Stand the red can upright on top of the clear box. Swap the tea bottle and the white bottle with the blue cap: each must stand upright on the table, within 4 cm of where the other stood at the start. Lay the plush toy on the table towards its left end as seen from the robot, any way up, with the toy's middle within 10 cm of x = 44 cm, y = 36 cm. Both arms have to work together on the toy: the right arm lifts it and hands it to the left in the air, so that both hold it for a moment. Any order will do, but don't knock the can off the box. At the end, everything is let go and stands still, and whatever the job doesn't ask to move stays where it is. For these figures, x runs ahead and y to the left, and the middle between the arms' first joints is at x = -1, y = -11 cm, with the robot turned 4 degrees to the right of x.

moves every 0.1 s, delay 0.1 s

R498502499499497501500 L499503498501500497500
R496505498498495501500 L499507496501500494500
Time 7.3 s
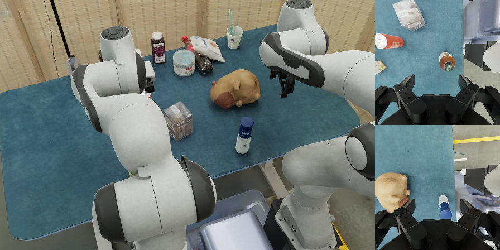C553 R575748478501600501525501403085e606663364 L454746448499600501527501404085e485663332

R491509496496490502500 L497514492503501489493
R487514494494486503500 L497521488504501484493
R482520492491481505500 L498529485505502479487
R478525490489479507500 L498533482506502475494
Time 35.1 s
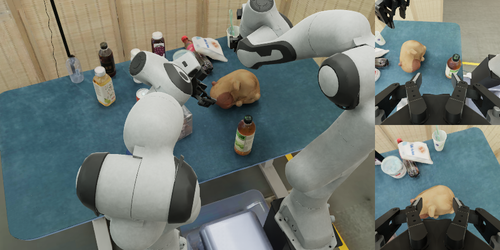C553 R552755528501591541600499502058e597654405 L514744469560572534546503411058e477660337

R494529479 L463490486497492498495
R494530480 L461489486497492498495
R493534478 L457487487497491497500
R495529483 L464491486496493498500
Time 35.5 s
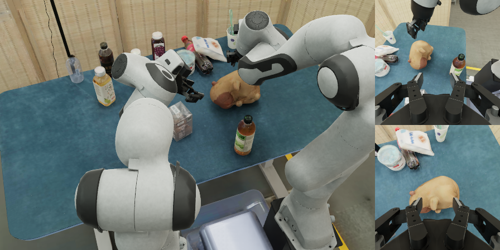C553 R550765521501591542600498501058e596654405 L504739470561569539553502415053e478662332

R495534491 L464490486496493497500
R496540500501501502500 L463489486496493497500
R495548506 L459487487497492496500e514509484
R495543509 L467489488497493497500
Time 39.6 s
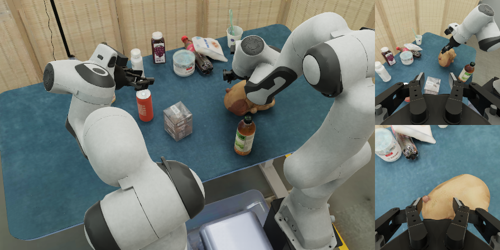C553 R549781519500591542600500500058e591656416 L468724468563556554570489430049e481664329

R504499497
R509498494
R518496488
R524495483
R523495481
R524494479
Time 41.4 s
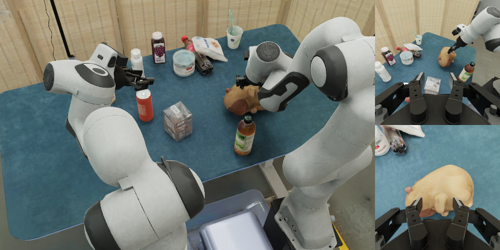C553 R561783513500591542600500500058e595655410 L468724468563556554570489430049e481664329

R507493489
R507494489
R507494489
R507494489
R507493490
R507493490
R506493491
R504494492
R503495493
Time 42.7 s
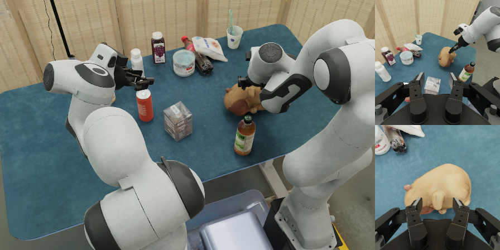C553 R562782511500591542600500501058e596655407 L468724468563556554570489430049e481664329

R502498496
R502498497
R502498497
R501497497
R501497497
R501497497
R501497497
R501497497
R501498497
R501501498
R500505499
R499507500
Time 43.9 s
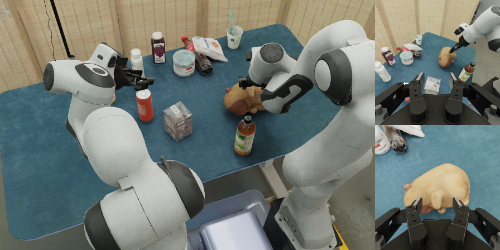C553 R563782510500590543600499502058e596655407 L468724468563556554570489430049e481664329

R499509502
R499512504500501500500
R499512505
R498515506
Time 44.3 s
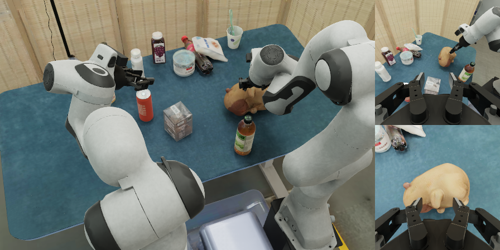C553 R563782510500590544600498504058e596655407 L468724468563556554570489430049e481664329

R496517507
R495517508
R495517510
R494517513
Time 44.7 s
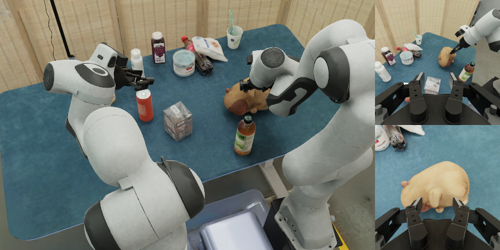C553 R564784509500590544600498504058e596655409 L468724468563556554570489430049e481664329

R494515514
R494516514
R494517515
R493516514
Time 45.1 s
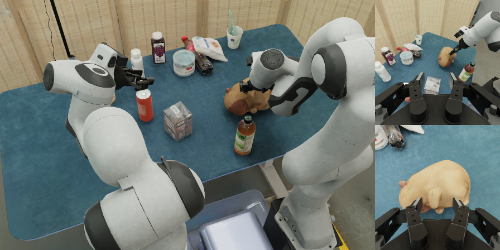C553 R564786510500590544600498504058e595655411 L468724468563556554570489430049e481664329

R493516514
R493517515
R493515514
R494516514
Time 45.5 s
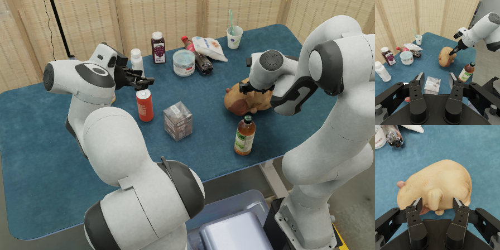C553 R564788511500590544600498504058e595656415 L468724468563556554570489430049e481664329

R494517515
R494516514
R494517514
R493517515
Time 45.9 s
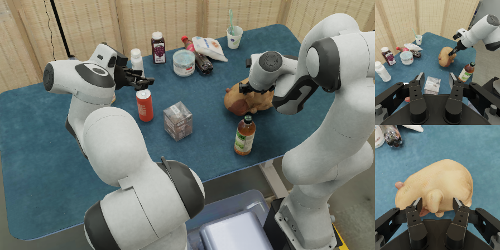C553 R564790512500590544600498504058e594656418 L468724468563556554570489430049e481664329

R494516514
R494514513
R494512512
R495510511
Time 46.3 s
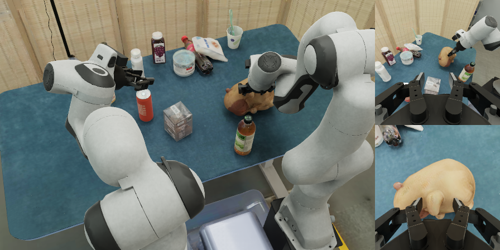C553 R564792513500590543600498504058e594657420 L468724468563556554570489430049e481664329

R495510510
R495510510
R495510510
R495510510
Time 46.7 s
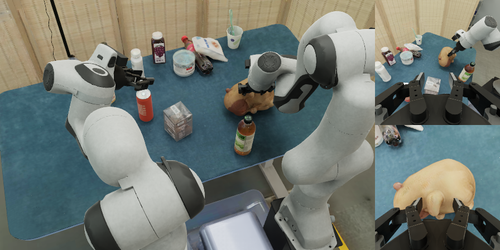C553 R564792513500590544600498504058e593657421 L468724468563556554570489430049e481664329

R495510510
R495509509
R496509506
R500500500500500500500
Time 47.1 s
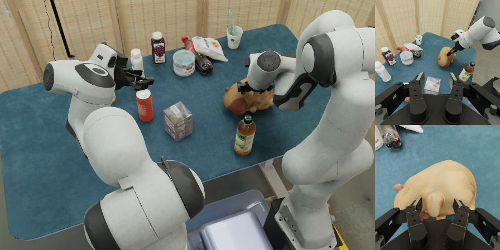C553 R563792515500590544600499502058e593658422 L468724468563556554570489430049e481664329

R500500500
hold
hold
hold
R500501498500500500460
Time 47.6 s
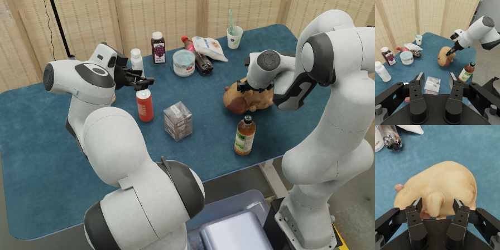C553 R562792516499590544600500502058e593658423 L468724468563556554570489430049e481664329

R501501498500500500460
R501501498500500500460
R503503497499501498460
R504505495498501498472
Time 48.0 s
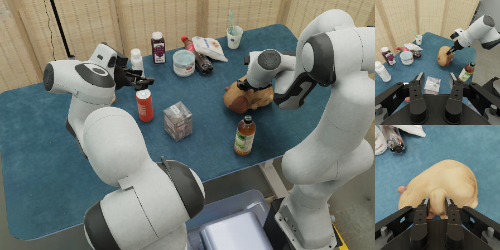C553 R562791517498589545600501503024e593658423 L468724468563556554570489430049e481664329

R503506495498501498476
R503506495498501498476
R503506495498501498476
R503506495
R503506495
R503506495
R503506495
R503498495
R503490495
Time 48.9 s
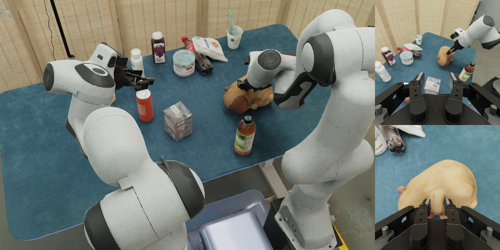C553 R562791517498589545600501503024e593658422 L468724468563556554570489430049e481664329

R502476494
R502462491
R501448489
R498439486
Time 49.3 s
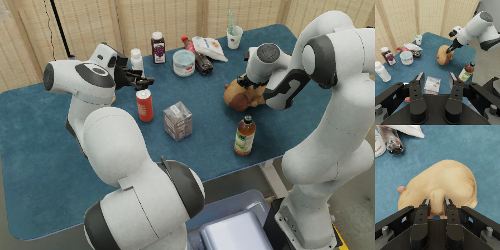C553 R562786519500591542600500502024e593657417 L468724468563556554570489430049e481664329

R496434483
R498450482
R498452482497504503490
R497454483493508506490
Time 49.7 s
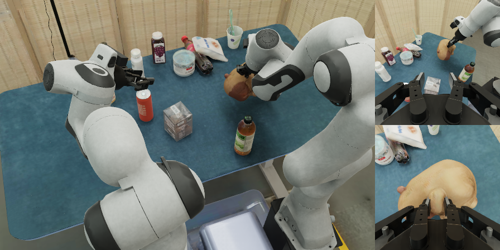C553 R561771519502590543600498500024e597654405 L468724468563556554570488430049e481664329

R495455485491510507490
R490448488490511507490
R488445489490513507490
R488450490490511507490
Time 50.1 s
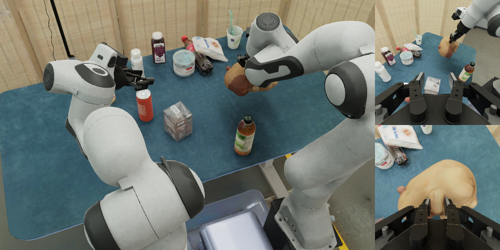C553 R560760516503594534599501487024e600654398 L468724468563556554570488430049e481664329

R483451489489513508490
R478452488487516508490
R479464488490513507490
R471466488489515507490
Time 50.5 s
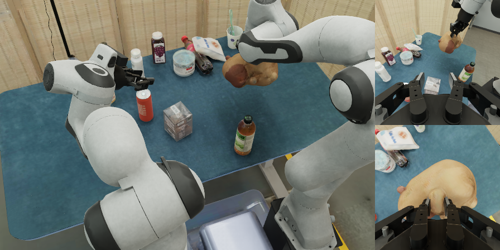C553 R557747515504597523596503473024e601654396 L468724468563556554570488430049e481664329

R464469486488517507490
R468476488489513506490
R461479489489513505490
R455482489488515504490
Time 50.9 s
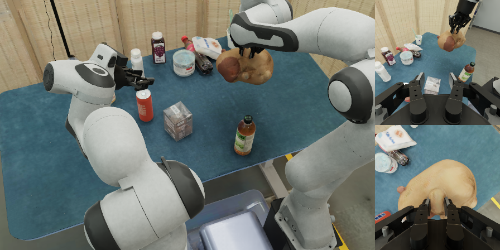C553 R550740512503599515591503459024e599654398 L468724468563556554570488430049e481664329

R457485489488514504490
R451486489488514504490
R449487488488514503490
R448488487488514503490
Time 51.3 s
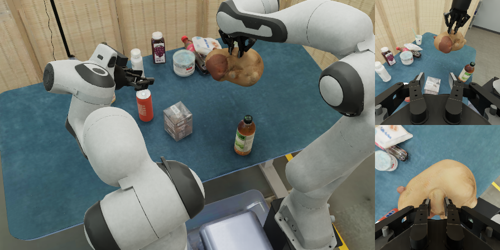C553 R538737509504600504584499445024e594654404 L468724468563556554570488430049e481664329

R446489486487515502490 L504503503
R444489485487516502490 L507506506
R448489486488515502490 L509508508
R447489486488515501490 L514515514
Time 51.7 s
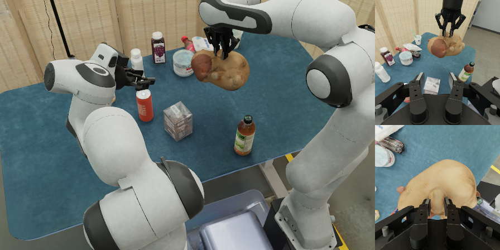C553 R525736506504600493574492433024e588656412 L469724468563556553569488429049e480664330

R447488486487515501490 L518520519
R450488486487514501490 L520522522
R453488487490509501490 L521524521
R459489489494505502490 L518522520
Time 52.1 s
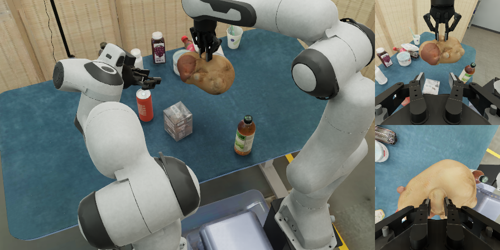C553 R512736503504598483563484424024e582658419 L475728473564557552569488429049e478662333

R465489488496503502490 L515519517
R470489487497502503490 L512516515
R475488487497501503490 L509513512
R479488487497500503490 L508511510
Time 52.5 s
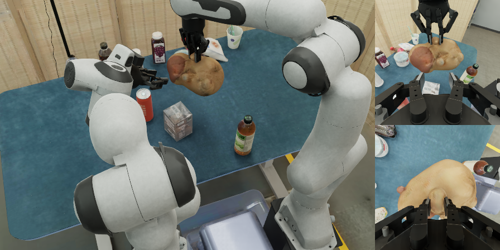C553 R504736503504598482562483423024e578660423 L479733477564557552569488429049e476660337

R482488488497500503490 L506509509
R482488488497501502490 L506509509
R482489488497501502490 L506509509
R482489488497501502490 L506509509
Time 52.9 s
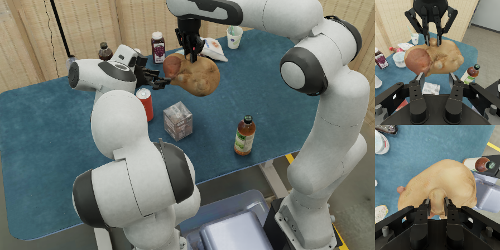C553 R501736502504598481562483423024e577660424 L480734478564557552569488429049e476659339

R484489489497500503490 L505508508
R487489490497500503490 L503506507
R490489490497500503490 L502505506
R491489490497500503490 L501504505502497500500
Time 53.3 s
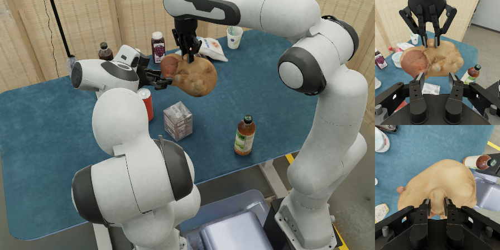C553 R499736502504598481562483423024e576661424 L481735479564557552569488428049e475659340

R492489489497500502490 L501503505502497500500
R492489489497500502490 L501503505e507499504
R492489489497500503490 L501504504e507499504
R491489490497500503490 L500504504
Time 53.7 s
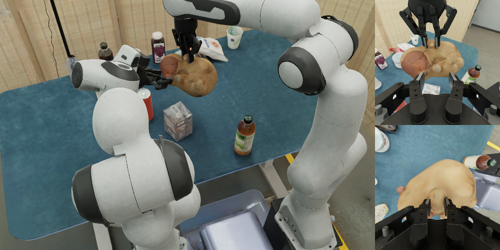C553 R500736502504598481562483423024e576661424 L482735479564557552569488428049e475659340

R491489490497500503490 L498504503
R491489490498500503490 L497504503
R492489490498500503490 L497504503
R492489490498500503490 L497504503
R492489490498500503490 L497504503
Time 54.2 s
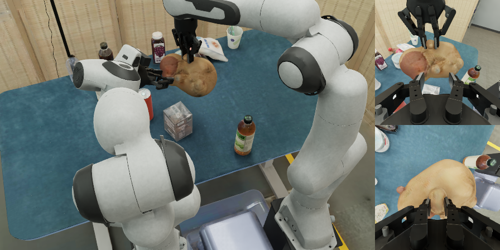C553 R499736502504598481562483423024e576661424 L482735480564556553569488429049e476659340

R492489490498500503490 L497505502
R492489490498500503490 L498505501
R494490491 L499503500
R497492493
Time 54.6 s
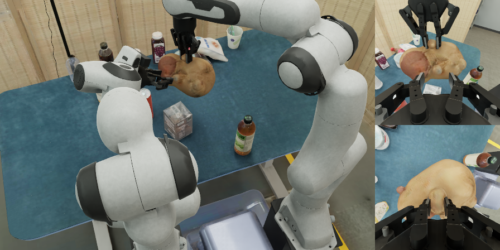C553 R497735500502598480562483424024e576661424 L482736480563556554570489430049e477659341

R500494496
R503497498
R504498499
R503499499
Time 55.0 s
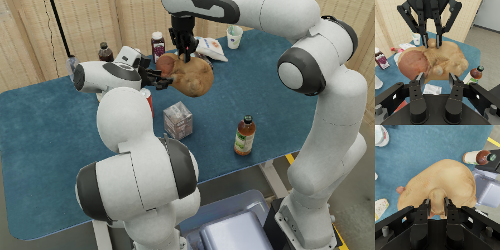C553 R497733499501598479562483424024e576661424 L482736480563556554571489430049e477659341

R503500499
R503500499
R503500499
R503500499
R503500498
R502500498 L503501501499499502500
R502500498 L505502502499498503500
R502500498 L506502502499497503500
R502500498 L507502502499496503500
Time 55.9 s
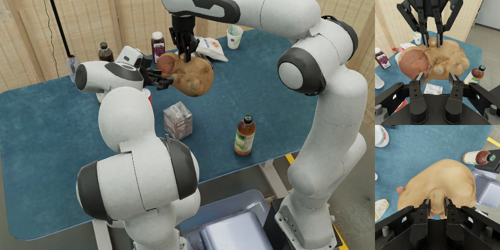C553 R497733500501598479562483424024e576661424 L482737481560558555572491431049e478659341

R502500498 L508502501498495503500
R502500498 L508501500498495502500
R502501498 L509500500498495502500
R501501498 L509500500498494502500
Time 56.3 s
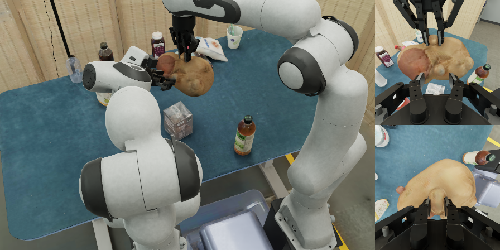C553 R497733499501598479562483423024e576661424 L484739482556561557574494433049e479659341

R501502499 L508498500498494502500
R501502499 L509498500498495501500
R501502499 L510498501499496500500
R501502499 L509497500499497499500
